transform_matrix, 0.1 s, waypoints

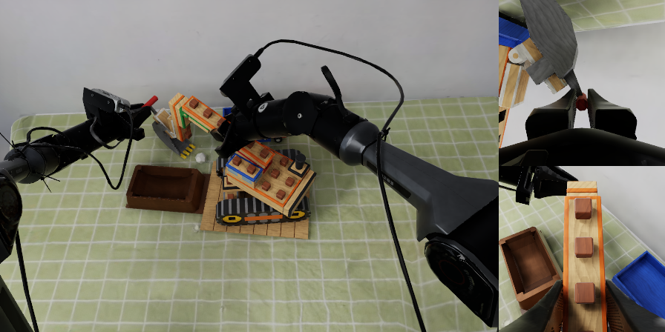R 434 78 186, 42 64 -64, 84 -54 0, 31. L 538 266 122, 76 -55 -35, 54 83 -13, 12. Camera 13 -3 711, 54 5 -84, 1 -100 -5
right matrix: 0.350 0.839 0.417 0.434 0.541 -0.544 0.641 0.078 0.765 0.001 -0.644 0.186; gripper: 0.031
left matrix: -0.357 0.539 0.763 0.538 0.091 0.833 -0.546 0.266 -0.930 -0.125 -0.346 0.122; gripper: 0.012

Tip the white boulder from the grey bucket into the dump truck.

right matrix: 0.355 0.835 0.420 0.436 0.540 -0.550 0.638 0.079 0.764 0.000 -0.646 0.180; gripper: 0.027
left matrix: -0.348 0.547 0.761 0.538 0.089 0.828 -0.554 0.265 -0.933 -0.125 -0.337 0.119; gripper: 0.007
